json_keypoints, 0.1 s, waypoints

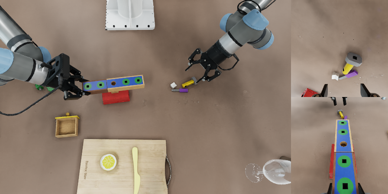R 499 -180 99, -7 64 -76, 99 11 0, 49. L 441 261 75, 25 -56 -79, 76 62 -20, 67. Camera 848 10 803, -39 5 -92, 5 100 4
{"right": {"points": [507.9, -257.1, 190.4, 464.9, -183.9, 98.8, 533.6, -176.4, 98.5]}, "left": {"points": [411.5, 327.6, 169.9, 474.0, 287.5, 66.1, 408.1, 233.8, 83.5]}}

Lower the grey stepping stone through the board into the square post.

{"right": {"points": [507.8, -257.2, 190.1, 485.2, -181.8, 98.4, 513.3, -178.7, 98.3]}, "left": {"points": [393.3, 382.7, 158.2, 464.3, 324.8, 69.5, 385.1, 290.9, 70.1]}}
